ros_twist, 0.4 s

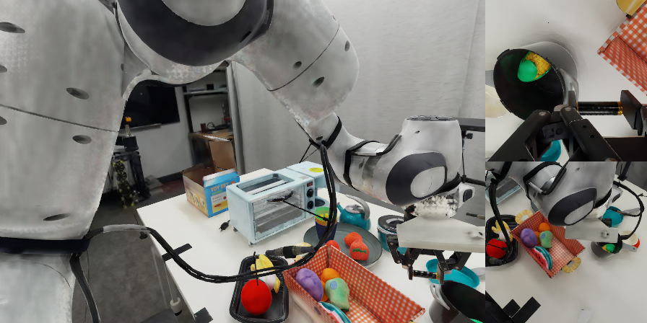R 632 -133 153, 11 -4 -99, -52 85 -9, 49. Camera 104 -282 570, 52 81 -28, 82 -56 -10

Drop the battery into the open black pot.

twist: {linear: {x: 0.091, y: -0.084, z: -0.031}, angular: {x: -0.18, y: -0.03, z: 1.04}}
gripper: {position: 0.009}
